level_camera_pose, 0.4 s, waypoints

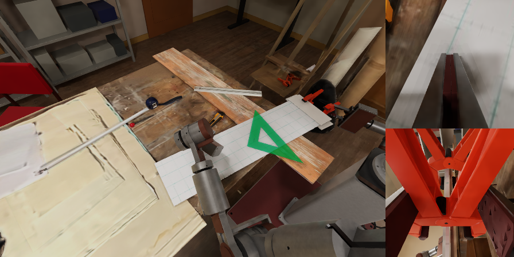R 766 719 682, -85 -4 53, -7 100 -5, 45. L 90 695 459, 41 77 49, 77 0 -64, 0. Camera 725, 0 79 61, 100 0 0
R691680421415496553493600495045 L522674365541577549577500436000

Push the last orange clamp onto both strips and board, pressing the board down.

R689680420415497553493600495000
